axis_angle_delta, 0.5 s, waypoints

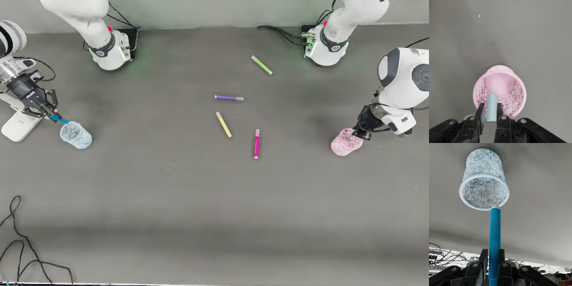R 420 -587 216, 52 51 -68, -64 76 8, 15. L 457 529 149, -1 -1 -100, 97 -26 0, 16. Camera 832 34 1057, -34 -4 -94, -1 100 -4

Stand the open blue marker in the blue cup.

right position: 0.5 -1.0 -0.6; rotation: -0.80 0.58 0.11 1.4; gripper: 0.0
left position: 0.7 0.3 0.3; rotation: 0.92 -0.30 -0.25 0.7; gripper: 0.0
